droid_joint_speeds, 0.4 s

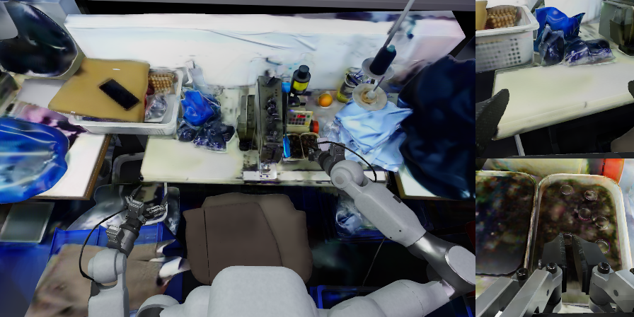R joints 17 23 -53 105 108 -35 35, 629 -259 116, 70 12 -71, 18 -98 0, 12. L joints 99 -64 -71 -133 -38 32 27, 418 337 155, 93 -24 -28, -25 -97 1, 100. Camera 55 37 1089, 47 0 -88, 3 -100 1

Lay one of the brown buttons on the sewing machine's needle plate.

[0.10, -0.16, 0.07, 0.23, 0.12, -0.11, 0.02, 1.00, 0.00, 0.00, 0.00, 0.00, 0.00, 0.00, 0.00, 0.00]
